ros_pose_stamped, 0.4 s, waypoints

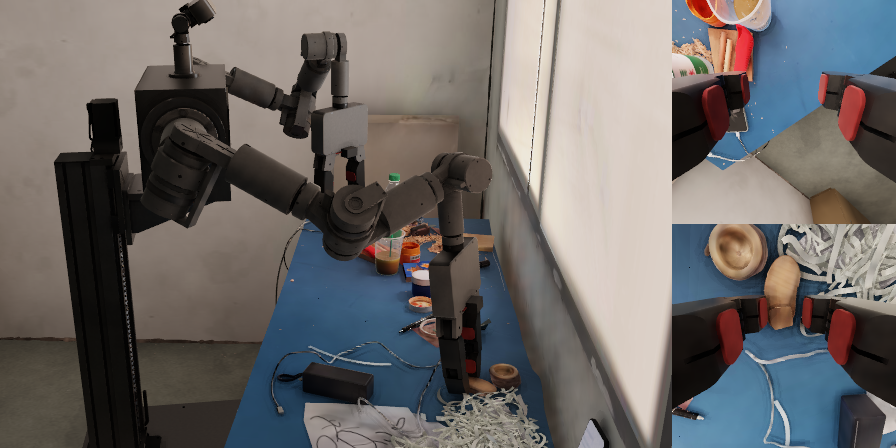R 545 -389 19, 11 -9 -99, -57 -82 2, 60. L 385 286 170, 0 0 -100, -81 -59 0, 106. Camera 76 -1767 884, 13 93 -34, 99 -14 0
right_pose: {position: {x: 0.5450, y: -0.3893, z: 0.0194}, orientation: {x: 0.952, y: -0.299, z: 0.064, w: 0.029}}
right_gripper: {position: 0.0598}
left_pose: {position: {x: 0.3847, y: 0.2855, z: 0.1702}, orientation: {x: 0.891, y: -0.455, z: -0.002, w: 0.001}}
left_gripper: {position: 0.1060}

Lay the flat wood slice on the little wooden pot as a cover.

right_pose: {position: {x: 0.5446, y: -0.3904, z: 0.0182}, orientation: {x: 0.952, y: -0.305, z: 0.034, w: 0.020}}
right_gripper: {position: 0.0671}
left_gripper: {position: 0.1057}
